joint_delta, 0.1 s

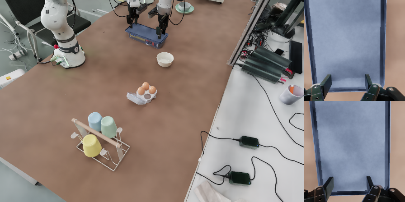R joints 34 14 32 -134 -12 145 78, 192 -50 87, 0 0 -100, -4 -100 0, 65. L joints -20 58 -50 -76 45 114 108, 442 -60 87, 0 0 -100, 3 100 0, 65. Camera 884 -1138 848, -24 54 -81, 89 46 4

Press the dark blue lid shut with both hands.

R499496500496500501500500 L498503501506499498502499
